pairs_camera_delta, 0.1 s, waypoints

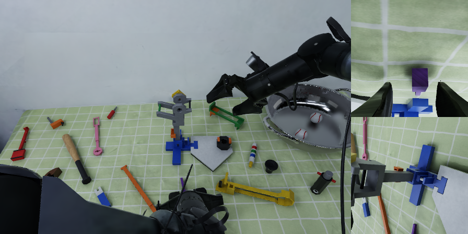R 128 -33 558, -67 39 63, 74 30 61, 100. L 28 197 540, -4 9 100, -99 15 -6, 35. Camera 547, -7 -71 -70

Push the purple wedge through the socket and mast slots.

R: position x=+0 y=+0 z=+0 rotation rx=+0.3 ry=-0.6 rz=-0.1 grip=+1 | L: position x=-2 y=+3 z=+3 rotation rx=-0.7 ry=-0.2 rz=-1.0 grip=-1
